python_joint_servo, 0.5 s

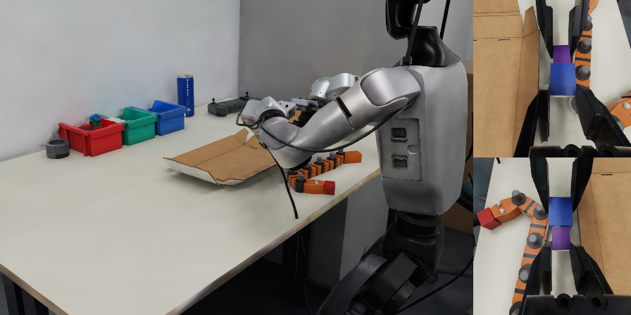R joints -50 -46 37 -1 17 32 66, 289 -47 67, -1 70 -71, 100 0 -1, 19. L joints -51 39 -38 0 -16 35 -65, 290 8 71, -2 -73 -68, -100 3 0, 26. Camera -319 966 478, 58 -73 -35, -78 -62 0
right.servo_j([-0.867, -0.807, 0.649, -0.025, 0.297, 0.567, 1.153])
right.gripper.move(0.019)
left.servo_j([-0.898, 0.682, -0.659, -0.001, -0.274, 0.616, -1.126])
left.gripper.move(0.026)

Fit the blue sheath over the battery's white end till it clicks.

right.servo_j([-0.799, -0.908, 0.588, 0.040, 0.315, 0.403, 1.246])
right.gripper.move(0.044)
left.servo_j([-0.717, 0.813, -0.526, -0.235, -0.343, 0.745, -1.026])
left.gripper.move(0.000)
